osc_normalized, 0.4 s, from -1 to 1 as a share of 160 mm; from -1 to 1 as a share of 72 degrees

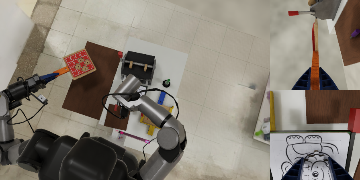R 365 -17 88, 0 0 -100, -21 98 0, 39. L 316 366 172, 78 -60 -17, -13 11 -99, 12. Camera 228 -119 1245, 16 8 -98, 41 -91 0

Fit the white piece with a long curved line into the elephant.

[-0.003, 0.003, 0.001, 0.000, 0.000, 0.000, 0.33, 0.000, 0.000, 0.000, 0.000, 0.000, 0.000, 1.00]
